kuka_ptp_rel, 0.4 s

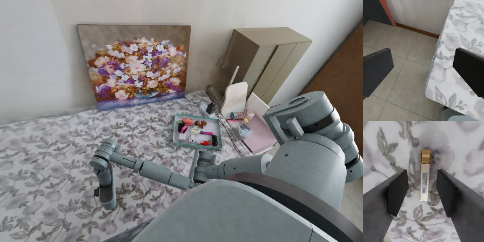R joints 133 -92 -122 -74 15 102 -28, 413 -109 35, -1 0 -100, 86 -51 -1, 41. L joints -85 -89 105 -118 14 60 -15, 526 399 109, 69 0 -73, 0 -100 0, 88. Base. Head -48 52. Camera 106 -43 862, 37 -56 -74, -72 -67 15

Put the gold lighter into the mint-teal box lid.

R: PTP_REL {A1 -0.93, A2 0.28, A3 -0.14, A4 1.80, A5 -0.31, A6 -2.76, A7 0.50}
R: GRIP(0.0)
L: GRIP(87.0)
